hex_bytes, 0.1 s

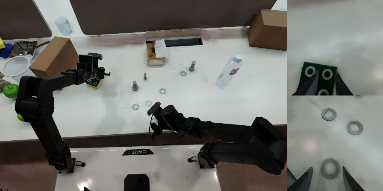R 41 805 321, -49 76 44, 67 0 74, 48. L -260 774 604, 12 73 67, 98 1 -19, 27. Camera 832, -2 87 50, 100 2 0

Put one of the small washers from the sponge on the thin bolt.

8008008008008008007177D77FA8207F78167FDB21
